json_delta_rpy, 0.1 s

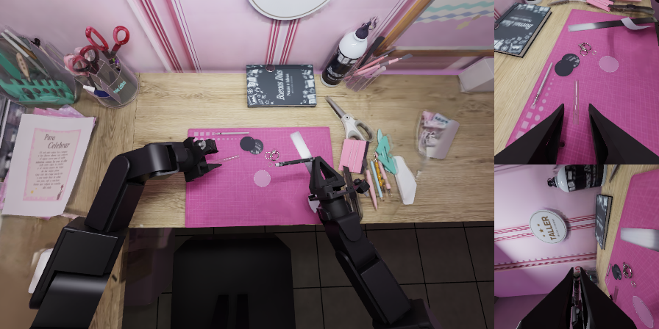R 470 -241 128, 96 27 1, -3 14 -99, 10. L 496 22 56, 19 -68 -71, -96 -26 -1, 38. Camera 368 -53 613, 19 -2 -98, -1 -100 2

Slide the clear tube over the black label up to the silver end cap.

{"right": {"position": {"x": 0.3, "y": -0.4, "z": -0.7}, "rotation": {"roll": 0.5, "pitch": 0.1, "yaw": -0.5}, "grip": 0.00}, "left": {"grip": 0.37}}
